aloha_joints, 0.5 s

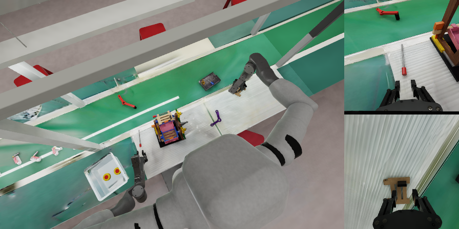R joints 37 64 -50 -64 -25 -27 73, 356 -534 53, -7 -4 -100, 92 38 -8, 34. L joints -26 77 109 -116 -49 -33 43, 262 251 36, 81 -25 -53, -30 -96 0, 25. Camera 129 95 1014, 26 -13 -96, -45 -89 0
[-0.460, 1.336, 1.911, -2.025, -0.851, -0.571, 0.754, 0.34, 0.639, 1.125, -0.876, -1.123, -0.437, -0.473, 1.275, 0.47]

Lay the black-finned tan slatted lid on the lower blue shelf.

[-0.460, 1.336, 1.911, -2.025, -0.851, -0.571, 0.754, 0.34, 0.670, 1.097, -1.007, -1.041, -0.443, -0.477, 1.162, 0.42]
